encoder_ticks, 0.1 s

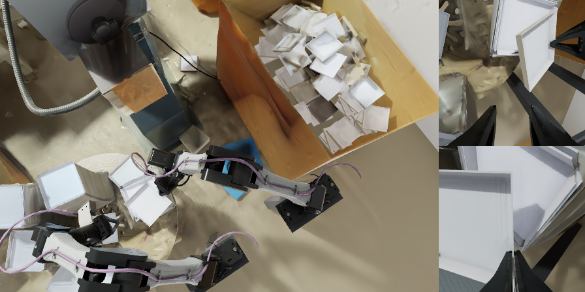R joints 42 152 92 -10 -40 29, 296 227 145, -24 65 -72, 26 -67 -69, 1. L joints 44 127 92 -73 15 45, 273 398 283, -3 -40 -92, 4 -92 39, 30. Camera 146 71 1319, 16 -10 -98, -54 -84 0
2528,3772,3100,1929,1592,2381,1,2551,3496,3097,1214,2217,2560,30

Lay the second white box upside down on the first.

2510,3744,3043,2065,1503,2428,0,2536,3419,3032,1193,2310,2506,30
